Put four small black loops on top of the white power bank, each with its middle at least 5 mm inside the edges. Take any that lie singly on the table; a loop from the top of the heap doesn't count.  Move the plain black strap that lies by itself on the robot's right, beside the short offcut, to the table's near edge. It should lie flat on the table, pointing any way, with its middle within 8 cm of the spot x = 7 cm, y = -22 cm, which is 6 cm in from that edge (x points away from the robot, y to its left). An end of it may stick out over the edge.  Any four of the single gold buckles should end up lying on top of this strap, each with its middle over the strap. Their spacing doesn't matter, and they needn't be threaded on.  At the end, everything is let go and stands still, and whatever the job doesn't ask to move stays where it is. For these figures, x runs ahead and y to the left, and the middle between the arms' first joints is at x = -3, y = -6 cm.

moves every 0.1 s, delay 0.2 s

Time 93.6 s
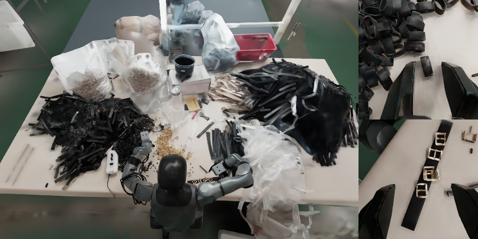C558 R553775320444576468452501588059e578711304 L452789383487578562598499522027e438752315

L498502499500500501480
L499502499500500501490
L500502499
L500496499
L500490498
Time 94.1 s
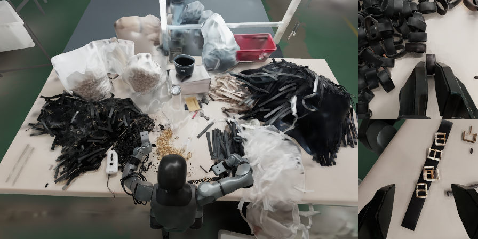C558 R553775320444576468452501588059e578711304 L451789383486577562597499522009e438752315

L500484499
L500480501
L501478502
L501479502
L501484502
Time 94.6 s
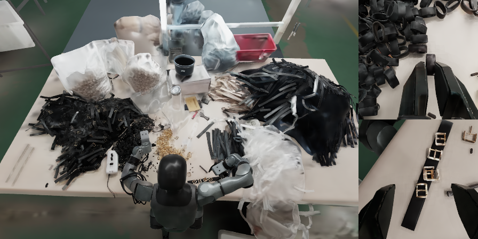C558 R553775320444576468452501588059e578711304 L451785382485578561598501522009e437752316

L500490502e504502502
L500494502e504503501
L498495502
L495497501
L497497501
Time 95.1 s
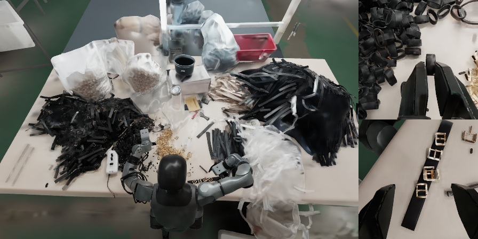C558 R553775320444576468452501588059e578711304 L452782382487578562598499521009e438751317

L498498501
L499498501
hold
hold
hold
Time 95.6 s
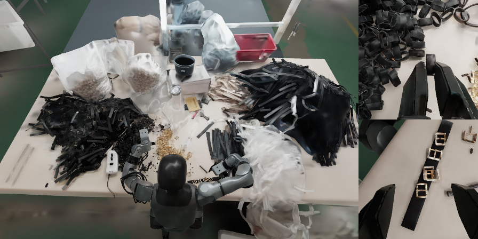C558 R553775320444576468452501588059e578711304 L451781383486577562598500522009e438751317

Le500500500
L499500501501501499500e499500499
L498500502502501498500e499501498
L496501502503500498500e498502496
L493501503503500497500e498502495
L492500504505500497500e497502494
L489500504506500496500e496503492
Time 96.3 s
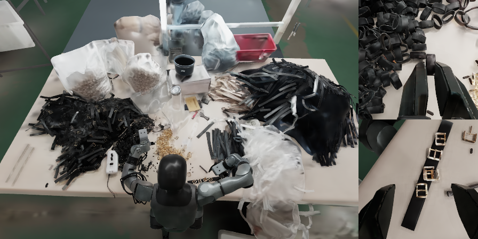C558 R553775320444576468452501588059e578711304 L450781383488576564598497521009e437752315

L486500504506500496500e496503491
L485497505508501496500e496503490
L482497505508501497500e495503489
L480497503508501498500e495503488
L478495502509502498500e494502487
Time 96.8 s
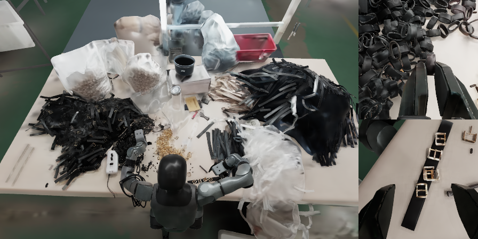C558 R553775320444576468452501588059e578711304 L445782385494570571597489520009e435753311

L476495500509502499500e494502485
L474493498509503500500e494502484
L474493496509504500500e494502484
L471492493508504501500e494501483
L470492490507504503500e494500483
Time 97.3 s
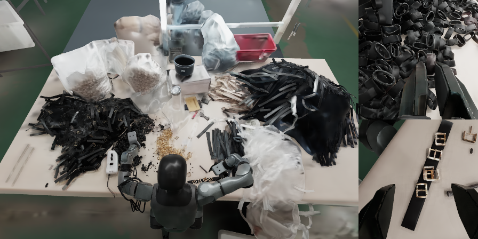C558 R553775320444576468452501588059e578711304 L435781384499561579598483514009e433754305

L471492487506505504500e494499483
L472493483505506504500e494499482
L471492481504507505500e494498482
L472493478503507505500e495497482
L473494476501507506500e495497482
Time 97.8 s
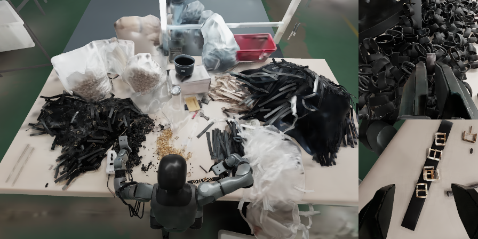C558 R553775320444576468452501588059e578711304 L424779378504555583599486504009e430754297

L474494473500507506500e495496482
L476494471498508507500e495495483
L476493469497507507500e495494483
L478494467495507506500e496494483
L480494466494507506500e496493484
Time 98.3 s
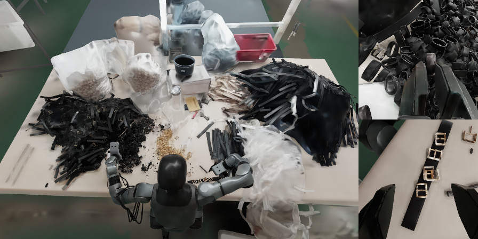C558 R553775320444576468452501588059e578711304 L413777366510557582600493493009e428753289

L482495465493506505500e497493484
L483495465493506505500e497493485
L485495466492505504500e497493486
L486494467492505504500e497492487
L488495468491504504500e497492488
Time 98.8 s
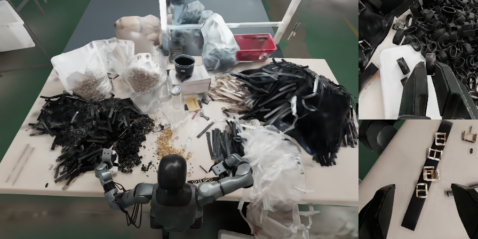C558 R553775320444576468452501588059e578711304 L406775352514565575599498483009e427750283

L490496470492503503500e498493489
L491495472492503502500e498494490
L493495475493502502500e498494492
L493496478493502502500e499494493
L495498481494501501500e499495494
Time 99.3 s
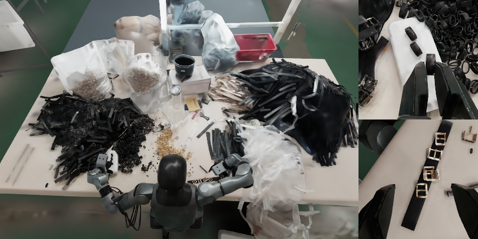C558 R553775320444576468452501588059e578711304 L402773340516572567598499478009e426748279

L496499485495501501500e499496495
L496500489496500501500e499497496
L497500493e499497497
L498501495
L498501496
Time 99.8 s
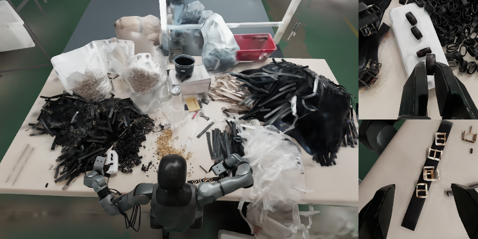C558 R553775320444576468452501588059e578711304 L401772336516575564597499476009e426747277

L499501496
L499501496
L499501497
hold
hold
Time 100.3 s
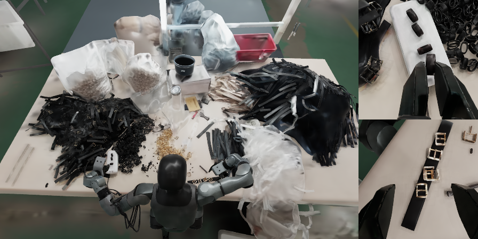C558 R553775320444576468452501588059e578711304 L401772335515576563597499477009e426747277

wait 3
L503505503
L505510505
L506510505
L504512502
L502514501e501500496
L501517501e502501496
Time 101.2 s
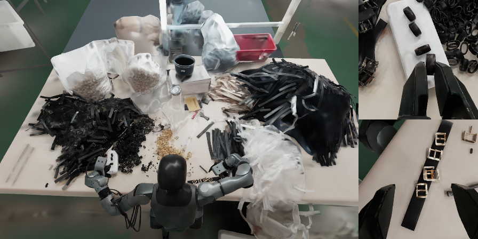C558 R553775320444576468452501588059e578711304 L402774336516576562597499477009e427748277

L503517501
L503513502
L503510501
L503506502501500499511
L502504502501500499511
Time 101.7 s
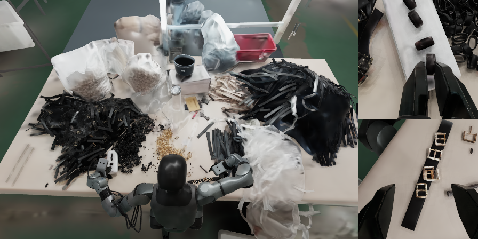C558 R553775320444576468452501588059e578711304 L402780335515577562597500477009e427749276

L502496502500500499508
L502490501
L502485501500501499540
L502483501501500499540
L502482501501500499528
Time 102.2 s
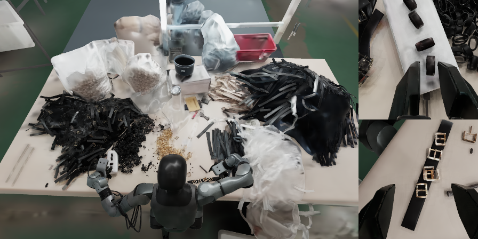C558 R553775320444576468452501588059e578711304 L401778336515577562597500477032e427747276

L502482501501500499508e495488497
L502482501e494486497
L503482502
L502482502
L501487501
